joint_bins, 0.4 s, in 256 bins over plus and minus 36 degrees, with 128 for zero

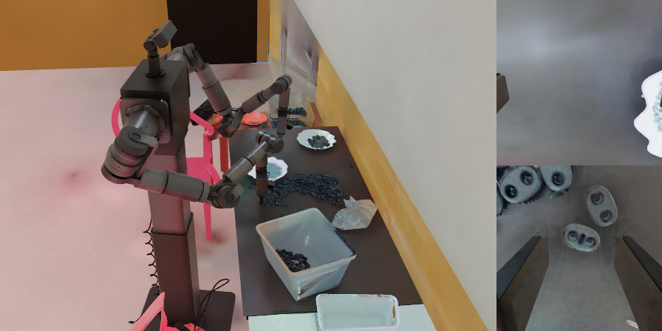R joints 149 -111 -136 -53 30 107 45, 386 42 25, 1 0 -100, 11 -99 0, 34. L joints -115 -87 105 -109 -13 135 -22, 444 420 100, -5 0 -100, 0 -100 0, 80. Camera 499 -1560 1294, -9 82 -56, 99 10 0

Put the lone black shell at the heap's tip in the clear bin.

126 129 127 129 128 125 127 109 128 128 128 128 128 128 128 255
